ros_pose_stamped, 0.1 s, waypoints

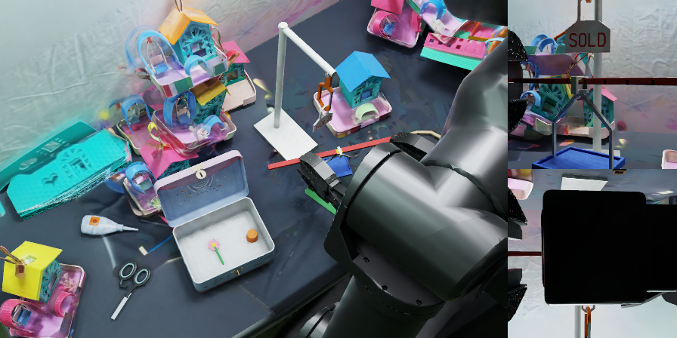R 178 -111 136, 98 22 0, 0 0 100, 28. L 272 40 136, 100 -8 0, 0 0 -100, 4. Camera -22 469 1084, 33 -33 -89, -70 -71 0
right_pose: {position: {x: 0.1776, y: -0.1107, z: 0.1359}, orientation: {x: 0.441, y: 0.552, z: 0.550, w: 0.444}}
right_gripper: {position: 0.0278}
left_pose: {position: {x: 0.2720, y: 0.0403, z: 0.1355}, orientation: {x: -0.479, y: 0.519, z: -0.521, w: 0.480}}
left_gripper: {position: 0.0042}

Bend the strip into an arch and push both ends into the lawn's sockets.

right_pose: {position: {x: 0.1649, y: -0.1137, z: 0.1353}, orientation: {x: 0.440, y: 0.551, z: 0.552, w: 0.444}}
right_gripper: {position: 0.0276}
left_pose: {position: {x: 0.2718, y: 0.0402, z: 0.1351}, orientation: {x: -0.482, y: 0.519, z: -0.521, w: 0.476}}
left_gripper: {position: 0.0000}
